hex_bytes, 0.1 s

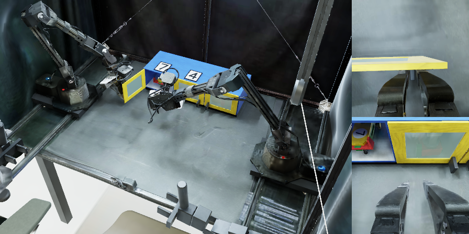R -4 994 1192, 35 53 77, 91 -1 -41, 18. L -238 1036 1263, 36 90 -26, -59 0 -81, 8. Camera 1076, 0 68 73, 100 0 0

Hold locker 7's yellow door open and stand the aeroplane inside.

800800800800800800B837FF8028047F87FB7FF9D4
